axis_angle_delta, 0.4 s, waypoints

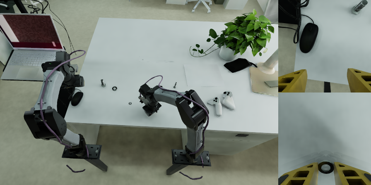R 262 -80 25, 2 1 -100, 66 -75 0, 18. L 314 363 224, 32 6 -94, 17 -99 0, 50. Camera -186 -18 935, 55 2 -83, 5 -100 1

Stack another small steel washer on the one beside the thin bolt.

right position: 0.3 0.3 1.8; rotation: 0.67 -0.74 0.00 2.6; gripper: 1.3
left position: 0.0 0.0 0.0; gripper: 5.1
